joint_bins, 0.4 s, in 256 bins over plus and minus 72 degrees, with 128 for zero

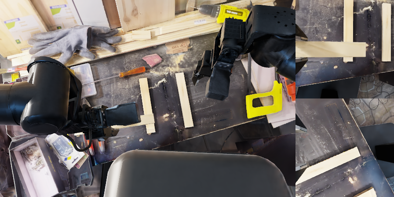R joints -58 -42 81 -92 14 -31 84, 356 -136 101, -26 4 -96, 18 98 0, 54. L joints -62 62 -86 -145 83 73 20, 209 143 120, 6 -25 -97, -98 -21 -1, 28. Camera 151 36 836, 19 1 -98, 5 -100 0

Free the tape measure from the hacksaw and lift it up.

129 112 123 128 118 154 120 146 126 87 125 168 131 127 133 0
